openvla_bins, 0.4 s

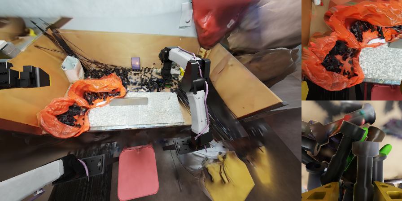R 124 -165 704, 7 49 87, 26 83 -49, 35. L -408 -56 283, -15 8 98, 98 -12 16, 94. Camera 550, 8 -52 -85

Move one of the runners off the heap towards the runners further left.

129 128 128 128 128 128 95 128 128 128 128 128 128 255
